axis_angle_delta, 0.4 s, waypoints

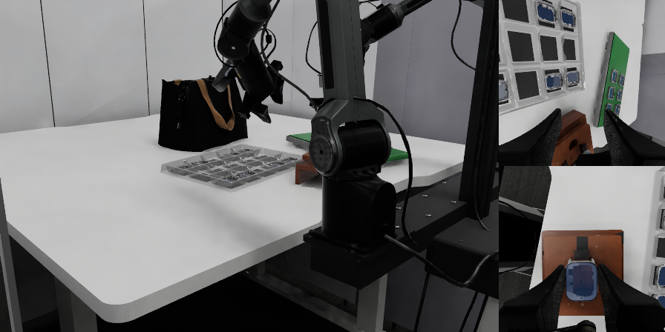R 231 19 102, -9 36 -93, 97 23 -1, 36. L 366 80 154, 23 -68 -69, 0 -71 70, 46. Camera -343 810 302, 70 -66 -27, -68 -73 0

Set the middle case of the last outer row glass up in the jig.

right position: 0.1 -0.1 -0.5; rotation: -0.39 -0.71 0.58 1.5; gripper: 3.1
left position: 0.0 0.0 0.0
